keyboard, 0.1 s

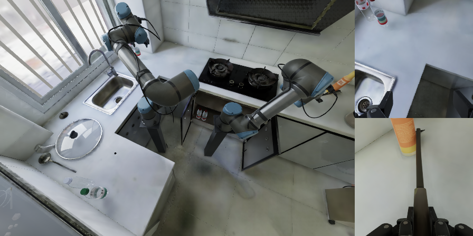R 1160 924 754, 69 66 30, 27 16 -95, 24. L -280 557 957, 2 87 49, 100 2 -7, 87. Camera 977, -2 85 52, 100 3 0

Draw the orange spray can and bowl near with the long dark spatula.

R> d4 f5 s3 k1 l1 x24
